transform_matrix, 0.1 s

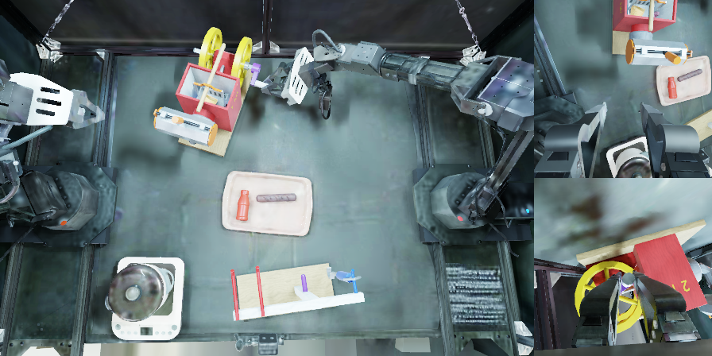R 291 5 77, 2 71 -70, -92 29 26, 13. L 100 301 336, 12 -29 -95, -27 -93 25, 33. Camera -122 33 850, 22 -4 -97, -1 -100 4
right matrix: -0.386 -0.922 0.024 0.291 -0.641 0.287 0.712 0.005 -0.663 0.259 -0.702 0.077; gripper: 0.013
left matrix: 0.956 -0.267 0.121 0.100 -0.224 -0.931 -0.287 0.301 0.189 0.247 -0.950 0.336; gripper: 0.033

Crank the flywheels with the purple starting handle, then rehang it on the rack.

right matrix: -0.385 -0.923 0.021 0.290 -0.647 0.287 0.706 -0.004 -0.658 0.258 -0.708 0.103; gripper: 0.000
left gripper: 0.034
